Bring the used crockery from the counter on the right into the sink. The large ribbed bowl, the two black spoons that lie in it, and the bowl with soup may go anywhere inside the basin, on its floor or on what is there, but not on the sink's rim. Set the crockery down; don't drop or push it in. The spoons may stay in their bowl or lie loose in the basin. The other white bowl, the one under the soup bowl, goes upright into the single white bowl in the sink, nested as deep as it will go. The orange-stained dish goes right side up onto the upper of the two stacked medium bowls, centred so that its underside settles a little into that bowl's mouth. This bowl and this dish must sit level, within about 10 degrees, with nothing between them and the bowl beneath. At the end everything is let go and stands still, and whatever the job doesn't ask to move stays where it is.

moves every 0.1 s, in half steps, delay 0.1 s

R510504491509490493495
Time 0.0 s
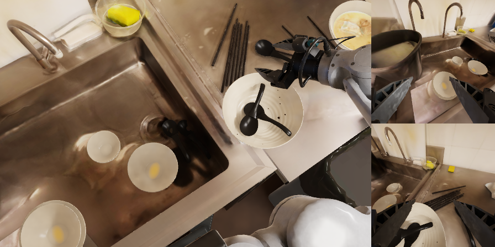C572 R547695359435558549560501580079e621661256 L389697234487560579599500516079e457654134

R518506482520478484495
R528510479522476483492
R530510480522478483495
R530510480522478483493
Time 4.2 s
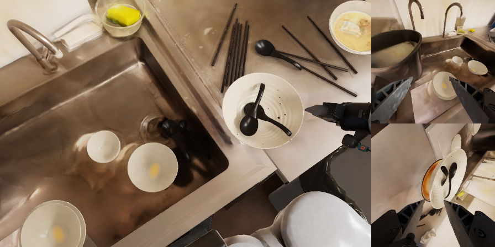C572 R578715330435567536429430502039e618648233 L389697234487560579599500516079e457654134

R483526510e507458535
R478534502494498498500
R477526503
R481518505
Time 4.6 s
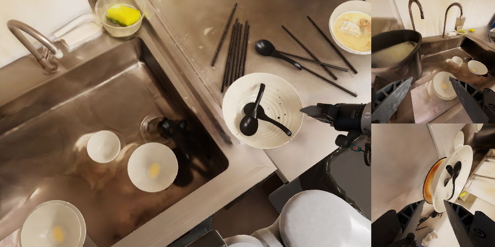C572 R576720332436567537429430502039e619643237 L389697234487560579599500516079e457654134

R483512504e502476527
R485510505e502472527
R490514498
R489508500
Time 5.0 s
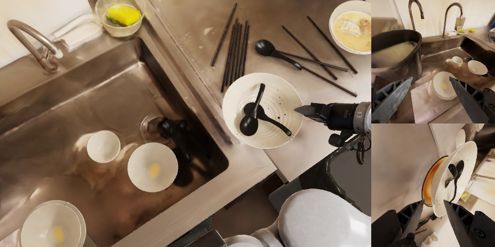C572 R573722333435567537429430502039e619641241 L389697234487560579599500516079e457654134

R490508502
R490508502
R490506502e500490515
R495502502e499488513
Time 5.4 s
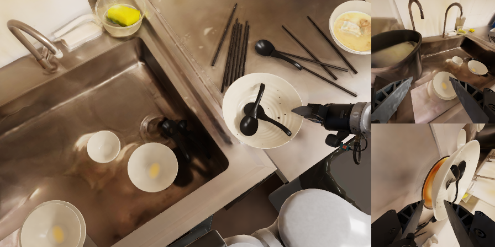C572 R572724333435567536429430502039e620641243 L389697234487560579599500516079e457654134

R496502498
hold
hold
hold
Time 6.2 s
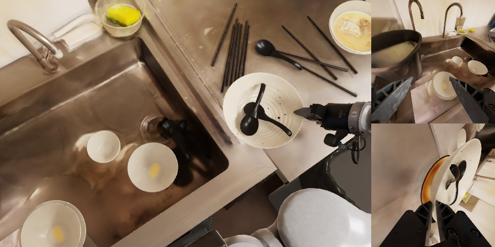C572 R571724334435567536429430502003e620640244 L389697234487560579599500516079e457654134

hold
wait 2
R501492498
R501482498
R500464500
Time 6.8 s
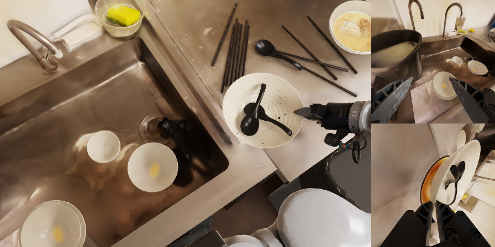C572 R571723333435568535428430502002e619639244 L389697234487560579599500516079e457654134

R497450503
R498446504
R499446502e487458490
R499466502e491464496
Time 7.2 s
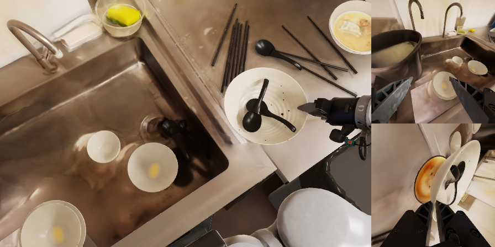C572 R571714334435567535429430502002e618636242 L389697234487560579599500516079e457654134

R501490498
hold
R497496501
R496496500
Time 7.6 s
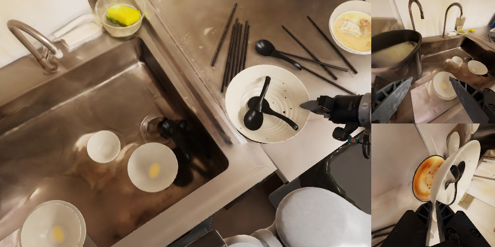C572 R572712333435568535428430502002e617633242 L389697234487560579599500516079e457654134

R496496500
R497496501
R499496502
R499496502
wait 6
R470496505502502501498
R440492509502504501498
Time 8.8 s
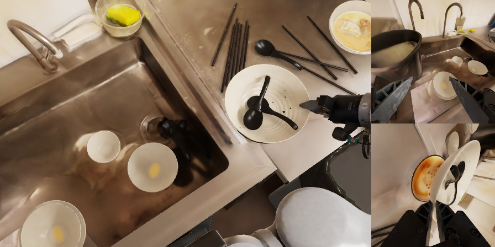C572 R571711334435567536429430502002e617633242 L389697234487560579599500516079e457654134

R424492505500502500498
R447496502
R447500502498500499498
R436502508498504499498
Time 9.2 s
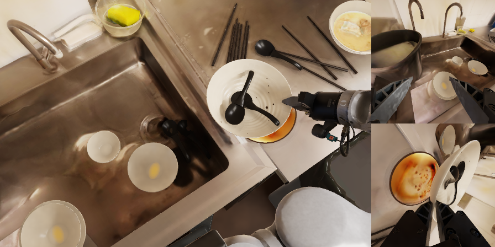C572 R559710336437567539429430504002e618632244 L389697234487560579599500516079e457654134

R420500505499502502498
R445502501
R445506501500500500498
R436510508501504498498
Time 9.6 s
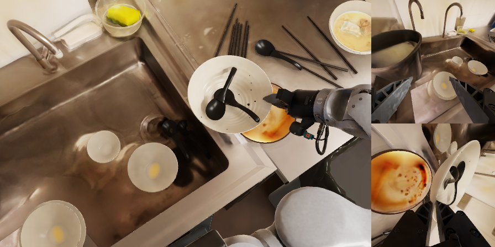C572 R548710338438567541429430507002e618633249 L389697234487560579599500516079e457654134

R419508503500502500498
R442506499
R442508498499500502498
R436514503500504500498
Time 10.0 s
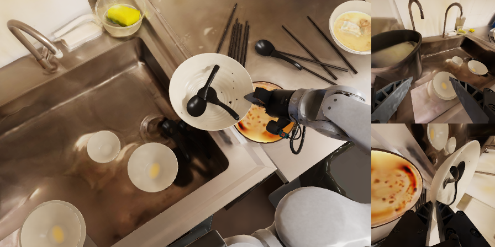C572 R536711340440567544429430509002e619636257 L389697234487560579599500516079e457654134

R419516501497502501498
R441512497
R441512497499500502498
R434518503502504501498
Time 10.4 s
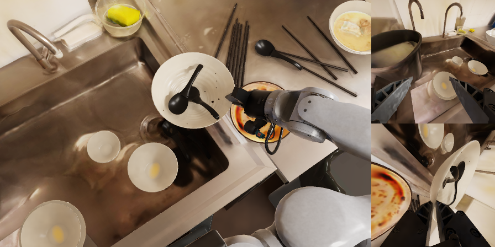C572 R525714341442567546429430512002e619641269 L389697234487560579599500516079e457654134

R419522496500502500498
R442518493
R442518493499500502498
R436526502500506500498
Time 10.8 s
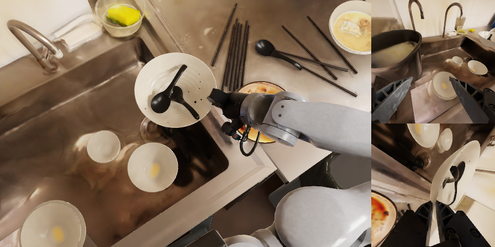C572 R513718342443567548430430515002e616647282 L389697234487560579599500516079e457654134

R424532496500504500498
R444522494
R446526495497502501498
R443532502500508500498
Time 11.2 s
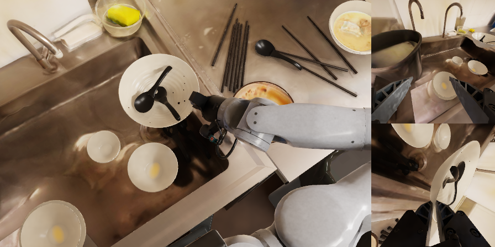C572 R502722343446567551431430518002e609655295 L389697234487560579599500516079e457654134

R427536498500506500498
R447528493
R450530496499502502498
R448540504500508500498
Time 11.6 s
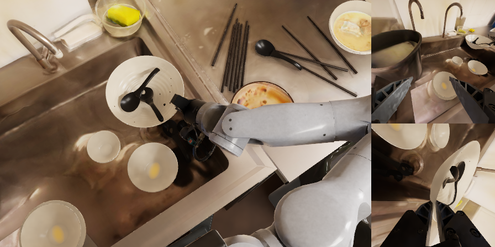C572 R492728343449567554432430522002e599663306 L389697234487560579599500516079e457654134

R436550502500508500498
R451534497
R460540498500502500498
R459550509501508498498
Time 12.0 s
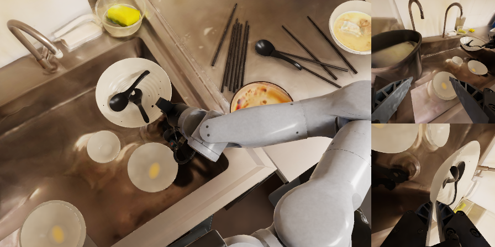C572 R482736345452566557434430525002e588671312 L389697234487560579599500516079e457654134

R453560509500510500498
R462540502
R476546505500504500498
R481554514500508500498
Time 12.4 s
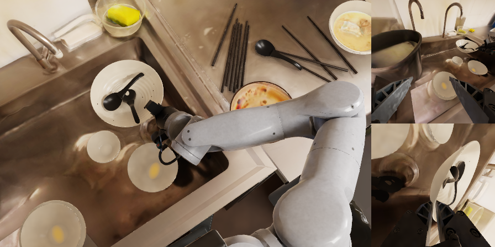C572 R476746347455566560435430529002e578678315 L389697234487560579599500516079e457654134

R484558513499508497498
R484546508500506500498
R489526506e486534488
R494524500e495530485
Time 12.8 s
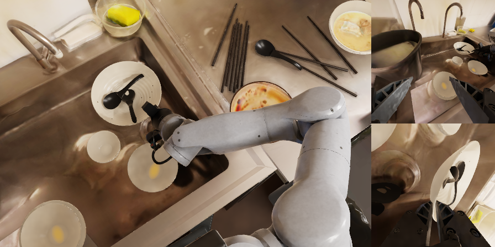C572 R473755350459566563437430533002e573684315 L389697234487560579599500516079e457654134

R497526497
R498526495
R496518498
R496514498
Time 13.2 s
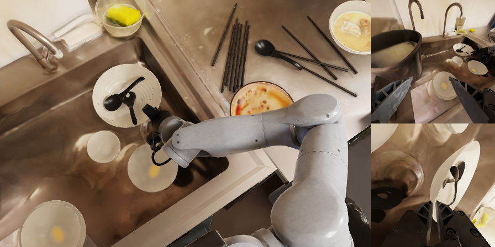C572 R473760350459566563437430533002e572688313 L389697234487560579599500516079e457654134

R496512498
R496510498
R496508498e501520487
R496508498e502522486
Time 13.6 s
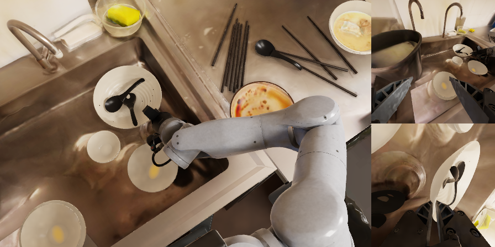C572 R473762350459566563437430533002e572689312 L389697234487560579599500516079e457654134

R499512497
R499510497501500498516
R498502499501500498516
R499502497498500499512
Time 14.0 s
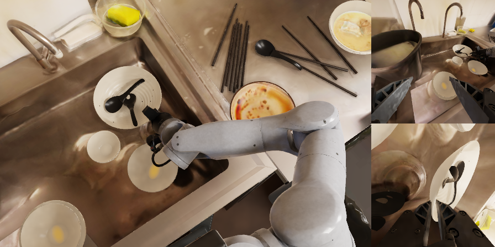C572 R473763350459566563437430533011e572692310 L389697234487560579599500516079e457654134

hold
hold
hold
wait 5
R507494494500500500514
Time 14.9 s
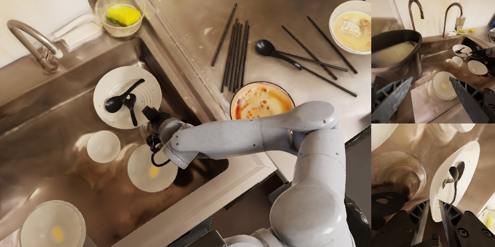C572 R473763350459566563437430533018e572692310 L389697234487560579599500516079e457654134

R515484491500500500514
R533460483500500500512
R546438478502500501505
R547410485501506503500
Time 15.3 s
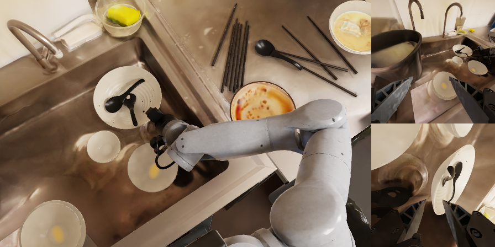C572 R477758347459567562437430533035e577688310 L389697234487560579599500516079e457654134

R544396493498512504500
R548388505501516509500e554456490
R558394511501516509500e562456481
R578414515499518508500
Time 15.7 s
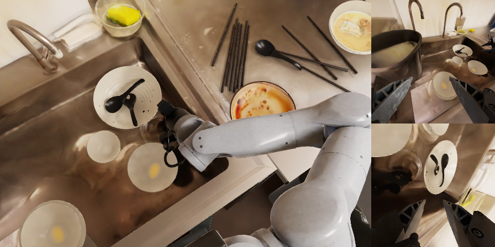C572 R487738345462566565442428539036e587679309 L389697234487560579599500516079e457654134

R588424522499520508500
R586444527500518506500
R575460527500514504500
R573470522498514504500
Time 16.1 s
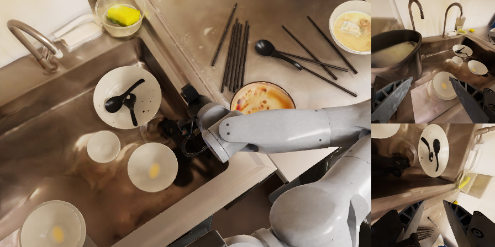C572 R502725349466565568452426547036e600668303 L389697234487560579599500516079e457654134

R550480516499510502500
R551484517501510503500
R560484518500512506500
R575480523498514504500
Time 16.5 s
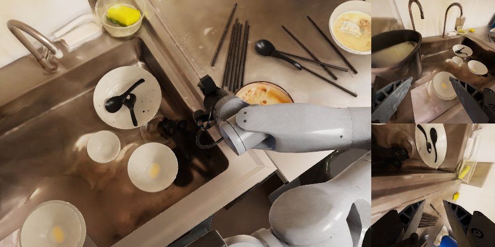C572 R512721352469565569459425552036e607659297 L389697234487560579599500516079e457654134

R552486515500510500500
R553486518502510501500
R562488517498514506500
R579484524500518504500
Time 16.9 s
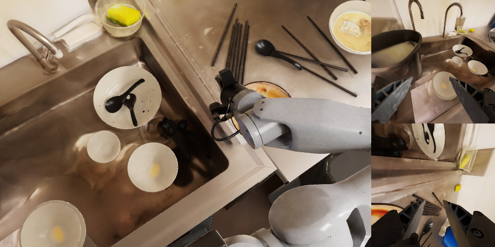C572 R523719355472566570466425556036e612648291 L389697234487560579599500516079e457654134

R553486518502512501500
R554488516499512502500
R563488515498514506500
R581484523500518504500
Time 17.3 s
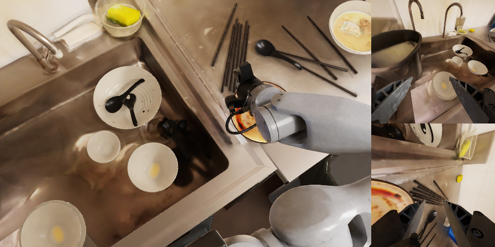C572 R534717357476566571473425560036e614640284 L389697234487560579599500516079e457654134

R556490517501512503500
R556490517501514503500
R564490514500516506500
R579486518500518506500
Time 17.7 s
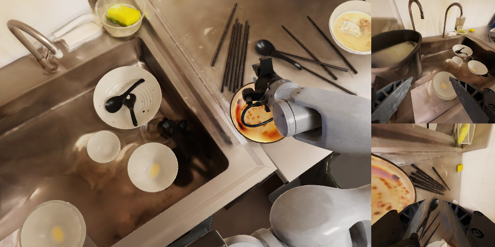C572 R546716360480566573482425563036e616634276 L389697234487560579599500516079e457654134

R555488514498514504500
R555486514500514504500
R564488512499516508500
R583486515498520506500
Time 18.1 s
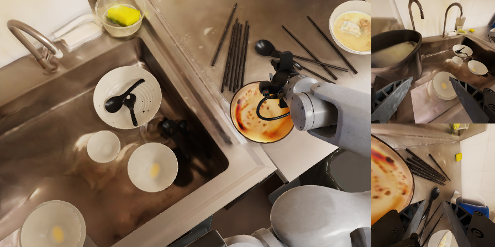C572 R558714362484566573492425566036e616630270 L389697234487560579599500516079e457654134

R556488512501514503500
R552490511500514504500
R563492509497518507500
R581488514497522507500
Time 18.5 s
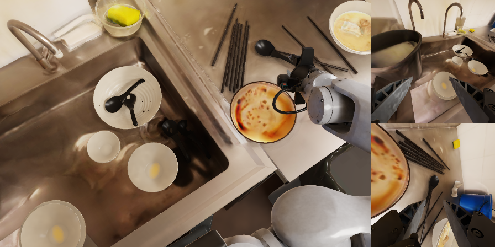C572 R570712364489567573502426568036e617628264 L389697234487560579599500516079e457654134

R553490509500514504500
R552492511500514504500
R563494511498518510500
R581492514498524510500
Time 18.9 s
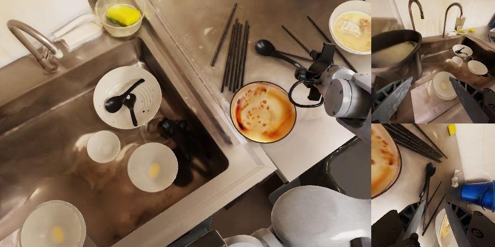C572 R581711366494568573514428568036e617627260 L389697234487560579599500516079e457654134

R554492510498516504500
R549496512498514504500
R562502517499520508500
R570502519498522510500
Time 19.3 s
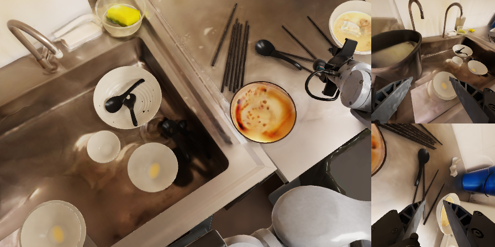C572 R593711368500569572526430567036e617628258 L389697234487560579599500516079e457654134

R545502512498514506500
R535504515498510504500
R531510515498512506500
R531510515500512506500
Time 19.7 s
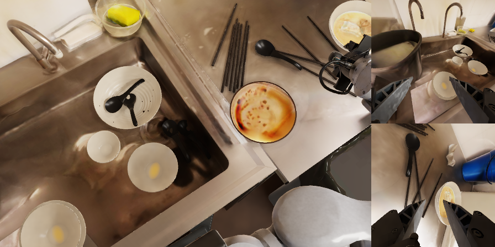C572 R603712371505571571536433565036e618629259 L389697234487560579599500516079e457654134

R523508512500508504500
R520504510499506502500
R514504508499506502500
R512502507
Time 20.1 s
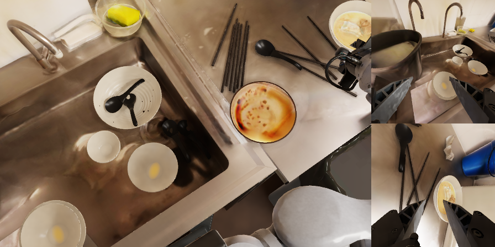C572 R608714373507571570542434563036e618631261 L389697234487560579599500516079e457654134

R510502506499504502500
R508502506
R508502506501504503500
R510502506
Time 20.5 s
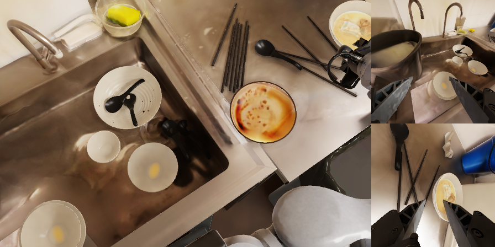C572 R610714374508572569544435562036e618632261 L389697234487560579599500516079e457654134

R507502503499504502500
hold
hold
hold
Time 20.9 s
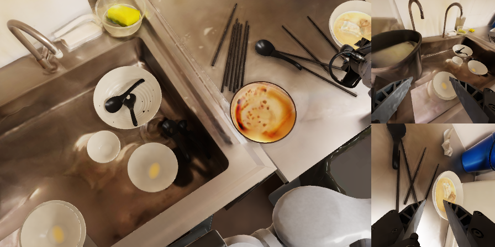C572 R611715374509572569546436562036e618632262 L389697234487560579599500516079e457654134

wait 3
R506514516
R512526529
R508524523
R504522517
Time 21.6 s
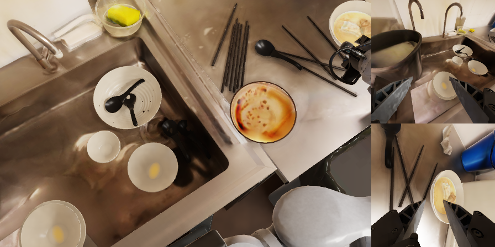C572 R612717378509572569546436561036e618634265 L389697234487560579599500516079e457654134

R502524516
R502524516
R501520513
R502516512
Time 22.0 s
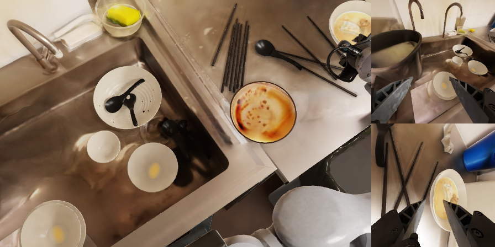C572 R613721381509572569546436561036e618637269 L389697234487560579599500516079e457654134

R501514509
R500512506
R500512504
R502510505
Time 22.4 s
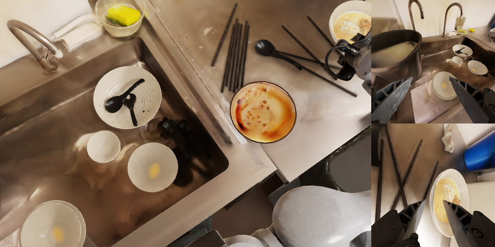C572 R613723383509572569546436561036e618638272 L389697234487560579599500516079e457654134

R501510507
R500508504
R499506502
hold
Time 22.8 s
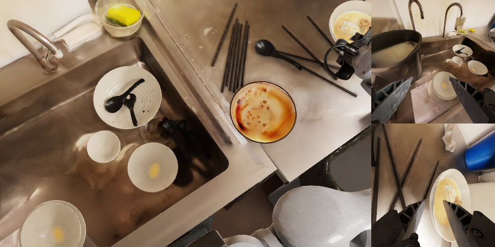C572 R613725384509572569546436561036e618639273 L389697234487560579599500516079e457654134

hold
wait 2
R501502498500498500464
R501502498500500500464
R503500499500500500479
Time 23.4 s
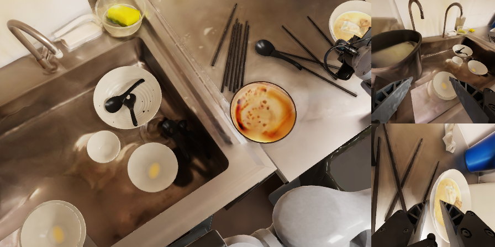C572 R613725384508572569546436562013e618639273 L389697234487560579599500516079e457654134

hold
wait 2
R501490498
R499480497501500498496
R496464498
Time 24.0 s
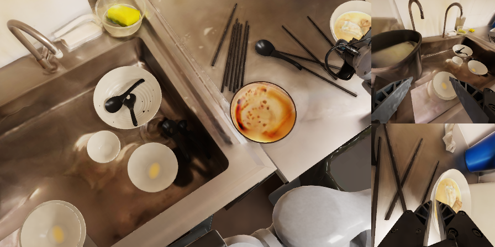C572 R613724384508572569545436562005e618639272 L389697234487560579599500516079e457654134

R492450499505500498496
R491438501508500497496
R486438496508500497496
R492460499
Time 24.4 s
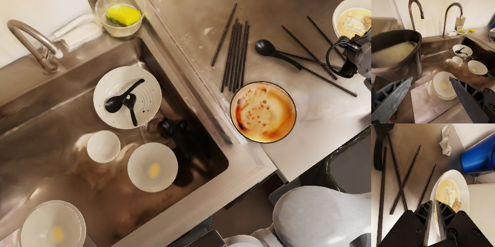C572 R612716382509571570544434561005e618637269 L389697234487560579599500516079e457654134

R497480503
R503490503
R500492504
R500492504
R500492504
R500492504
R500492504
R498494504
